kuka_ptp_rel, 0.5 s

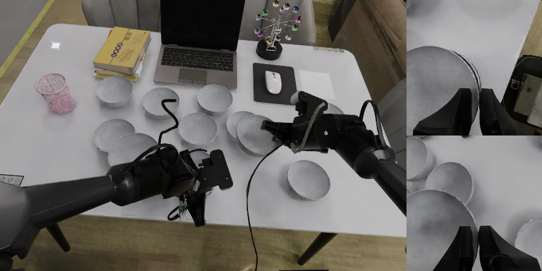R joints 7 86 -58 7 33 22, 360 -224 146, 48 13 -87, -19 -95 -25, 6. L joints -57 104 -69 6 41 13, 233 -27 97, 25 -28 -93, -95 -27 -17, 7. Camera -9 1 691, 56 -5 -83, 2 -100 7

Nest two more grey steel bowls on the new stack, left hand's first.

R: GRIP(0.0)
L: PTP_REL {A1 0.62, A2 -0.96, A3 -0.18, A4 -0.51, A5 0.65, A6 -0.94}
L: GRIP(34.4)
